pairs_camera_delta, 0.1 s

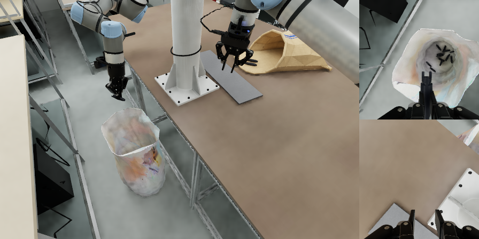R 192 -204 717, -7 63 77, -91 -36 21, 33. L -297 -112 883, -12 80 58, 41 -50 76, 12. Camera 634, -2 -66 -75

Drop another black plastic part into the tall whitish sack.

R: position x=+0 y=+0 z=+0 grip=-1 | L: position x=-2 y=+0 z=+0 grip=-12
